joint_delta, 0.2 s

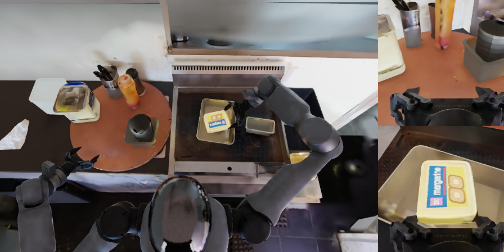R joints -128 -52 65 74 67 14 -69, 504 -193 135, -14 56 -81, 97 25 0, 99. L joints 142 -52 -113 -121 -52 34 51, 303 469 192, 76 -29 -58, -37 -93 -1, 102. Camera -24 -28 1182, 43 3 -90, 2 -100 -2

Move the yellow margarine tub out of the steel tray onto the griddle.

R500500501499502499499488
